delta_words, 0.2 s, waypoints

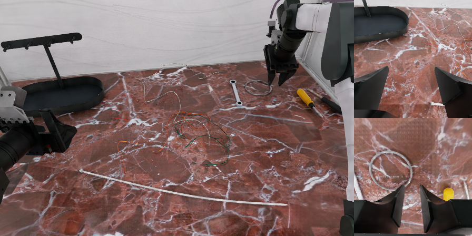R 303 481 719, 1 90 44, 100 -1 1, 29. L -313 428 459, 23 15 96, 97 -16 -21, 89. Camera 522, -2 66 75, 100 4 0

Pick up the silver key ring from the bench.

R left 8 down 14 away 11 tipaway 1 close 1 L right 0 tipaway 0
